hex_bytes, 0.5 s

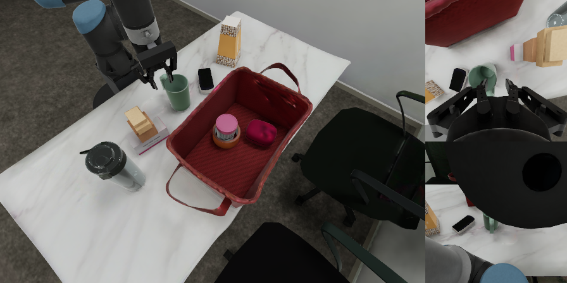R -165 454 446, 3 100 1, -85 3 -52, 44. Camera 603, -1 89 45, 100 1 0

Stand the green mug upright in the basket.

800803888800800800B12
